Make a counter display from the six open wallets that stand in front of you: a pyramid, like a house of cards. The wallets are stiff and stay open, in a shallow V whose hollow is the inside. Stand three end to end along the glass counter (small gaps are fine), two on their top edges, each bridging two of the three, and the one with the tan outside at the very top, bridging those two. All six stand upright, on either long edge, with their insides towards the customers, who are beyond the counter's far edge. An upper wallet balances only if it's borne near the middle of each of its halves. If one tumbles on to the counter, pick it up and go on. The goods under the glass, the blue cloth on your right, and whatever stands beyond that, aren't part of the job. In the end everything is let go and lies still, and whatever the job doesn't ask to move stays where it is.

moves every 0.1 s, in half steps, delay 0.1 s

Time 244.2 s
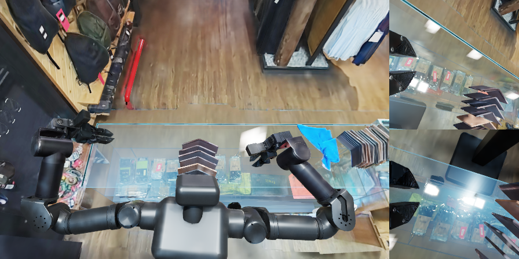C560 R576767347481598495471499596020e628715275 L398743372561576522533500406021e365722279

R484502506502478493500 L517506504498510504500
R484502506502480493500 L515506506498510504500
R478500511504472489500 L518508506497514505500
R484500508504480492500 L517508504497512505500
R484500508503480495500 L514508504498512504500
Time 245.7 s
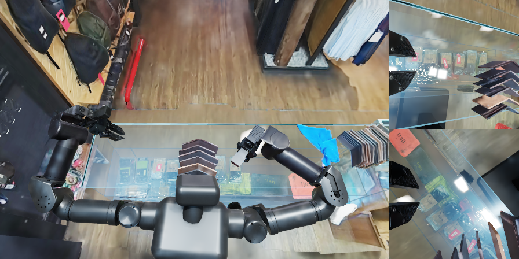C560 R562767354502600505420499560020e623705293 L410747375553585501501501400021e367718294

R482500507506480495500e489472515 L517506504499512506500
R485496507508480494500 L517506504499512506500
R478498511511472494500 L518508503501516507500
R482498507506478495500 L517508502499514506500
R481498508506478498500 L515508503499512506500
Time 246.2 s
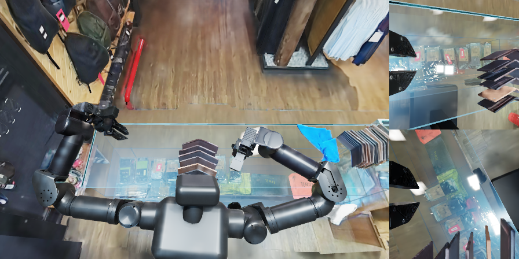C560 R557766356506599512409500542020e621701296 L415748376547588495488501401021e368717299

R477498514510472497500 L518508503499516508500
R484500508507482496500 L514506501499514506500
R482500507506480498500 L515506503499514506500
R475500510510472497500 L518508503501516507500
R482498507506480498500e491486508 L517506502499512506500
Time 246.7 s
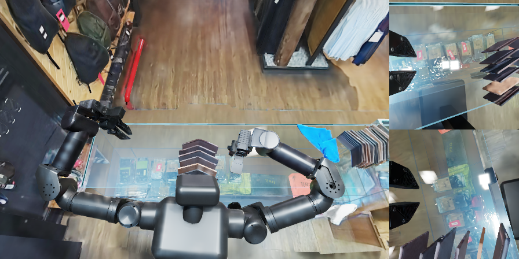C560 R553766358505598520403500524020e619699298 L418749377542590491477501403021e369716303

R481498505507480499500e492486506 L516506500501514507500
R479498512512472498500 L520508502502518509500
R485500507507480499500 L517506502501514504500
R482498507506480501500 L517508499502514506500
R476498512510472500500 L518508500502518509500
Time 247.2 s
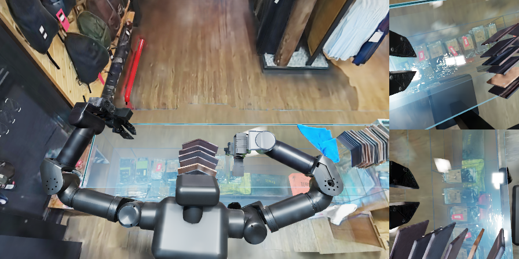C560 R548766360501596528400499504020e618697300 L422750377535593488466501406021e371715308

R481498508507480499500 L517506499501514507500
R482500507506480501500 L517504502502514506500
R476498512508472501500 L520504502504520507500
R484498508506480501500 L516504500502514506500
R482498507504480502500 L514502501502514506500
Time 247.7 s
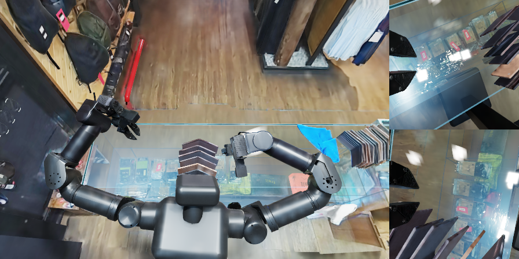C560 R543766363493594534402500481020e616697302 L426752377527595485452500412021e373714312

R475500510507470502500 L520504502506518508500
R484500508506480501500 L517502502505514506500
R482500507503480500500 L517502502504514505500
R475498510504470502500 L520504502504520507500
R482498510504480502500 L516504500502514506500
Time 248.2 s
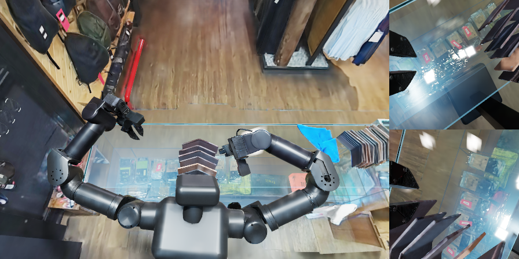C560 R538766365484592536409500459020e615697305 L431753378520597486440500420021e375712315

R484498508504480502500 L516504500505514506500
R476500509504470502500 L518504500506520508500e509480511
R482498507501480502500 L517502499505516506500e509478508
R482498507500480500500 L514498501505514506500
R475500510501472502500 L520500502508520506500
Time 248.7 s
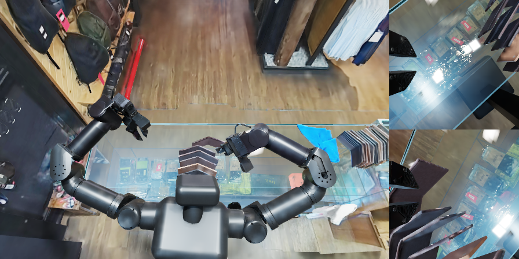C560 R534765367477591535417500444020e613697308 L434754378514598487431500428021e377709318

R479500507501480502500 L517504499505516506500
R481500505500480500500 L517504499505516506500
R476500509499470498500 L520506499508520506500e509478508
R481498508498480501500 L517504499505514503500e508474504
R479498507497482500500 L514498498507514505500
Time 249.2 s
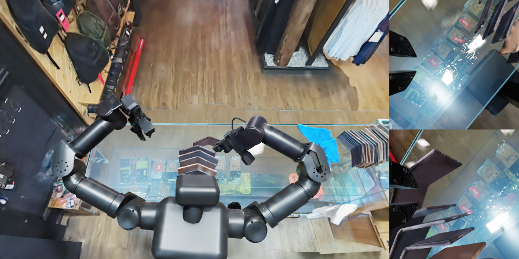C560 R528765369469591528433500426020e608697314 L439755378507599491420500440021e379706320

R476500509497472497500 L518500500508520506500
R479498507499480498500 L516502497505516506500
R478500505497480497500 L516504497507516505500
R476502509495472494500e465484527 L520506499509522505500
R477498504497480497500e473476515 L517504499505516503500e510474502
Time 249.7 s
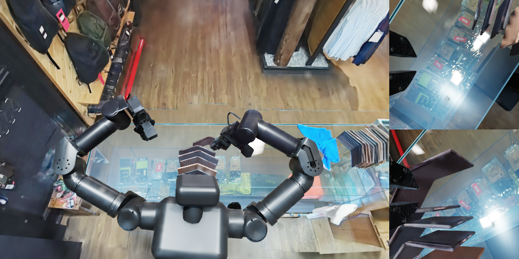C560 R523766371466592518451499413020e603697320 L442755378502600498412500453021e381703321

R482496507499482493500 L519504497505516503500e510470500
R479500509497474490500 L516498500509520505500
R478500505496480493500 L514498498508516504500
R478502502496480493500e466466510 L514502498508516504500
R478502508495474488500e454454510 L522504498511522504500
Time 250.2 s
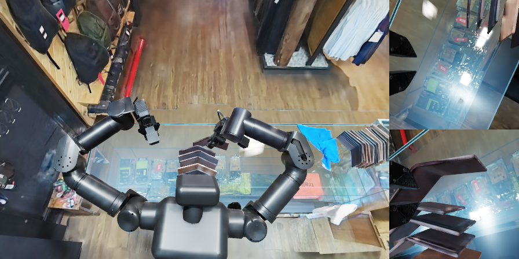C560 R518766373469595510467499406020e594693325 L446756378499600504406500466021e382699322

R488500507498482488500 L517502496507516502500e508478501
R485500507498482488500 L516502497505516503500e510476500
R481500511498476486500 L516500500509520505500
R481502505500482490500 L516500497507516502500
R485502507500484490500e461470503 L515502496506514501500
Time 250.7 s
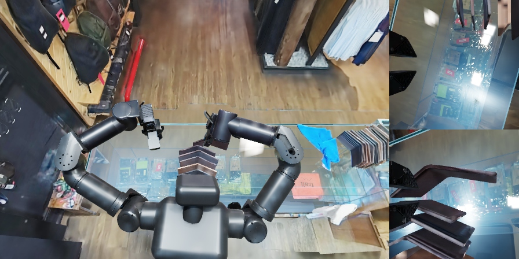C560 R514766375478598503486500401020e584686328 L451757377498599511402500481021e384696323

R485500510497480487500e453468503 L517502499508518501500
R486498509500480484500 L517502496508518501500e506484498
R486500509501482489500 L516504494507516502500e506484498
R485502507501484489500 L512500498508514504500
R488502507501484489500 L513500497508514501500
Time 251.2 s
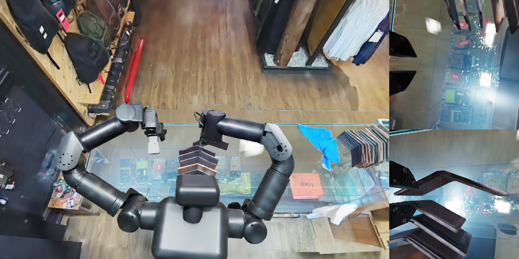C560 R511766377488599500502500400020e575681329 L454758377499598518400500494021e385695323

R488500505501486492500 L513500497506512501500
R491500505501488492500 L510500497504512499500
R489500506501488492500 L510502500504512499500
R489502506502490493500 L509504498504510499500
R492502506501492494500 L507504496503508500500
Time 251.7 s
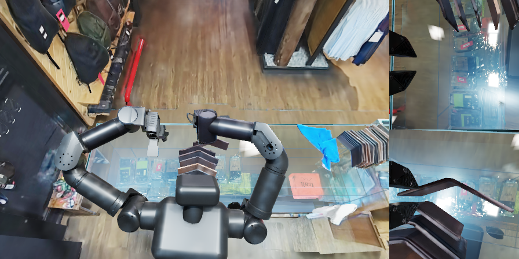C560 R508766378495600500514500401020e568680330 L457758377502597523400501504021e385694323

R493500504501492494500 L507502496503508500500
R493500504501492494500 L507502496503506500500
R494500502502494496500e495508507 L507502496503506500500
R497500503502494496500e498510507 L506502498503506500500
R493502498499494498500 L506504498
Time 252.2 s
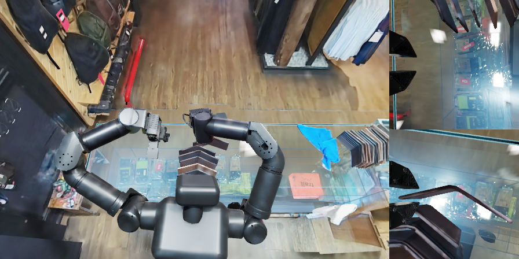C560 R507766379500600501520501402020e565680331 L459758376503597525400500510021e385694323

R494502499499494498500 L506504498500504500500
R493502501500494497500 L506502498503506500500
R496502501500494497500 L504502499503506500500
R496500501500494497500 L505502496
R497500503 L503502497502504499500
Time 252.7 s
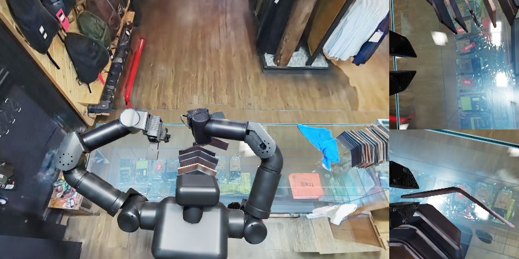C560 R505767379502600500525500403020e564681331 L460758376504596527401500513021e385694323

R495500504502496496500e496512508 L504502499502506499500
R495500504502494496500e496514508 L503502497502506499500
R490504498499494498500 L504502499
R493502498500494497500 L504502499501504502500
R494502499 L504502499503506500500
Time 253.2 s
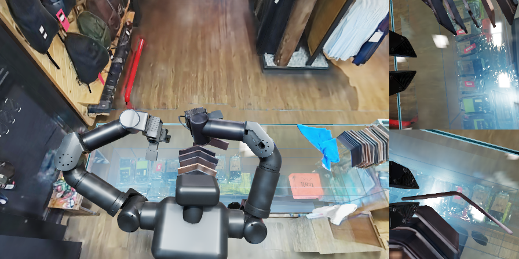C560 R504767380504600502528500404020e563682332 L461758376505596528401500516021e385695323

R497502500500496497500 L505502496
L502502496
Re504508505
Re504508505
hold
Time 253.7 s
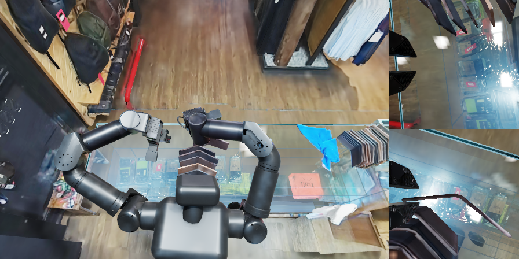C560 R504767380506600502531500405020e562682333 L461758376506595529402500519021e385695323

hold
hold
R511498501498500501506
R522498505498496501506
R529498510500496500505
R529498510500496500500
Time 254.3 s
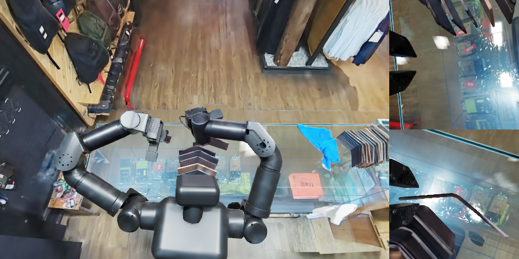C560 R506767381505600501532500405025e565683332 L461758376506596529402500519021e385695323

R528498508500494500500
R530498509
R530498509502496499500
R529498510502494499500
R526502507
